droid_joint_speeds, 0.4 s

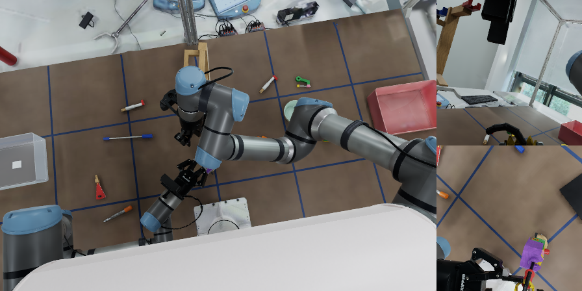R joints 39 -17 100 -138 133 19, 364 54 426, -27 13 -95, 60 -75 -27, 48. L joints 0 -110 -105 -186 -49 340, 296 30 312, 64 -77 -7, -71 -63 32, 33. Camera 155 -8 1347, 18 -3 -98, -18 -98 -1

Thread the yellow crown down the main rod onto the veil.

[0.00, 0.00, 0.00, 0.00, 0.00, 0.00, 0.46, -0.02, -0.04, 0.18, -0.18, -0.04, 0.30, 1.00]
